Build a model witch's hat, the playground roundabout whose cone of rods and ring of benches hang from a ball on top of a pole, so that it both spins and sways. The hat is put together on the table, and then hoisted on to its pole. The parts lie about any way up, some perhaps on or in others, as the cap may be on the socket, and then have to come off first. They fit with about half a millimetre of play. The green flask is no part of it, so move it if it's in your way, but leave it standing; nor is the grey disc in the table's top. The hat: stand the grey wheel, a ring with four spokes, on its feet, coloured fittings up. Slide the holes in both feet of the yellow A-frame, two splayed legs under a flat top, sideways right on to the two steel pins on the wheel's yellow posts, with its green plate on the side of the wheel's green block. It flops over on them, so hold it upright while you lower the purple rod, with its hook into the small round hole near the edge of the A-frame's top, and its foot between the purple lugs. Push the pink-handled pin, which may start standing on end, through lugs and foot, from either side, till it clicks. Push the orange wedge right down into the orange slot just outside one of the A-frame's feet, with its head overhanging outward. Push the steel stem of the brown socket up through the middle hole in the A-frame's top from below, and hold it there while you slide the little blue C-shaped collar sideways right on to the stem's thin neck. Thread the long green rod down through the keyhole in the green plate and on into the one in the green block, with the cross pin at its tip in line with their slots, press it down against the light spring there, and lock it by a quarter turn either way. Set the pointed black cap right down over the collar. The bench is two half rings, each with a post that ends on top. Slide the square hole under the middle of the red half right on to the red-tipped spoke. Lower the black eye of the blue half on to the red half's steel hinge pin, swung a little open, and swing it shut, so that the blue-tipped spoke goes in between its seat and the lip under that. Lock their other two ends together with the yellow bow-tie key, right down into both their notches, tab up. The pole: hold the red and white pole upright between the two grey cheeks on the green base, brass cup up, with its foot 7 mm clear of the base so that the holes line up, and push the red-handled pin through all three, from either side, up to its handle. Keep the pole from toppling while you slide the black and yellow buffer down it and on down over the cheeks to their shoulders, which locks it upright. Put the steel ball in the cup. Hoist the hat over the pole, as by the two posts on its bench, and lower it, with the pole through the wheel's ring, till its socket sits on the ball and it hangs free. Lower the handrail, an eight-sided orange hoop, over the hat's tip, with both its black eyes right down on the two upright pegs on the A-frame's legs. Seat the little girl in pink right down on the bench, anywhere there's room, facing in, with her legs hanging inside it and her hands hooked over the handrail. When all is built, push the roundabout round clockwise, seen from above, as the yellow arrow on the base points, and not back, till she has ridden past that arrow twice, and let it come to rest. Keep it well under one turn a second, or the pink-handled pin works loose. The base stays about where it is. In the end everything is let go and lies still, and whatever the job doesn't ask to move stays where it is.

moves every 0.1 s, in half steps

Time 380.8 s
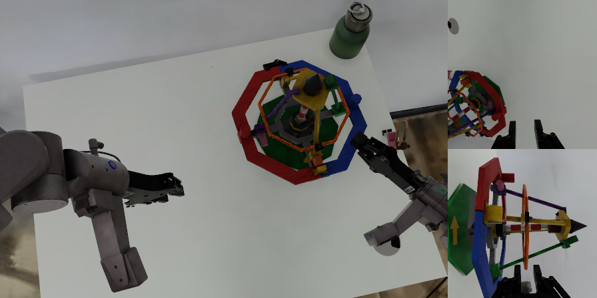C571 R565710327427501568501400502017e645643250 L481687292545589509414546478025e397617225

hold
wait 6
R504496499495504505500
R510494500490508510500
R521490498481514523516
R530488493474520532516
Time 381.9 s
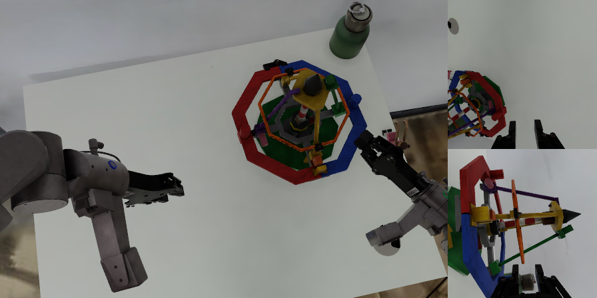C571 R568708326432499573514402512027e645642249 L481687292545589509414546478025e397617225

R534500490469524535510
R534508490467524536500
R535514488466524538500
R534516490466526538500
R535520488464524538500
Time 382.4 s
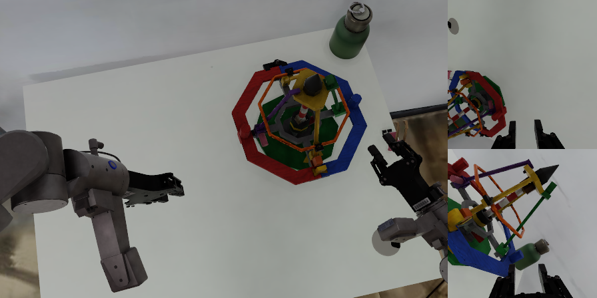C571 R577710325450503587551420532033e646641246 L481687292545589509414546478025e397617225

R533520488466524538500
R536522491466526538500
R532522490466524538500
R532524490467524536500
R534524490467524536500
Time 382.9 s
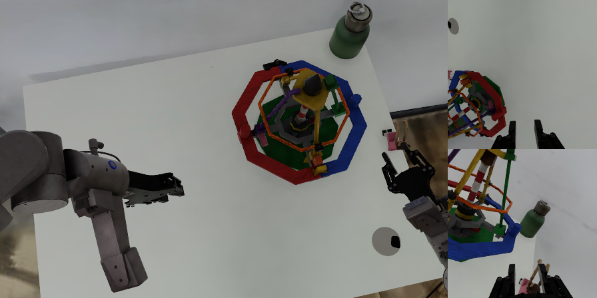C571 R587716322468517593581454536033e647638244 L481687292545589509414546478025e397617225

R533526488466524538500
R534526490466526538500
R534536490466524538500
R532542492469524537500
R522542510479518526500
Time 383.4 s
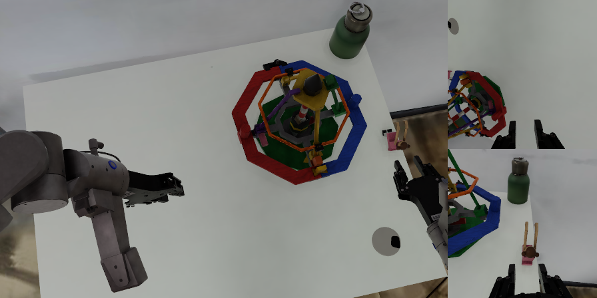C571 R595726320480536591597494524033e647636241 L481687292545589509414546478025e397617225

R507536528486510518500
R498522534495504507500
R494508529
R497504518
R500500510
